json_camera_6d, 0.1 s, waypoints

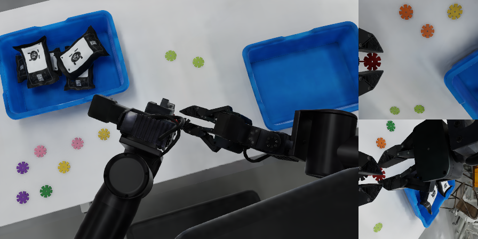R 14 -4 891, -74 -23 63, 33 -94 5, 15. L -33 -4 928, 12 -9 99, 33 -93 -13, 31. Camera 1008, 0 -22 -97
{"right": {"position": [0.014, -0.004, 0.891], "rotation": [-0.584, -0.242, -0.775, 0.331, -0.943, 0.045], "gripper": 0.015}, "left": {"position": [-0.033, -0.004, 0.928], "rotation": [-0.934, -0.346, 0.086, 0.334, -0.934, -0.126], "gripper": 0.031}}

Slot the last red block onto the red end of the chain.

{"right": {"position": [0.012, 0.004, 0.894], "rotation": [-0.600, -0.213, -0.771, 0.318, -0.948, 0.015], "gripper": 0.016}, "left": {"position": [-0.036, -0.011, 0.927], "rotation": [-0.938, -0.337, 0.075, 0.329, -0.939, -0.103], "gripper": 0.016}}
